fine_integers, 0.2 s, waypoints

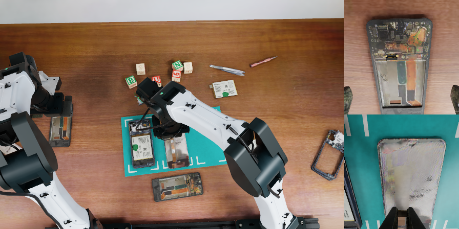R 291 27 60, -5 -4 -100, 9 -100 3, 11. L 368 394 57, -1 0 -100, 1 -100 0, 91. Camera 37 46 907, 35 -3 -94, -3 -100 1
29103,2725,5951,31013,1424,-762,1099,36753,39364,5744,31366,233,-84,9089

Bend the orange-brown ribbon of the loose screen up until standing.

27966,2741,8628,31262,1441,-299,644,36755,39371,5742,31371,232,-81,9140
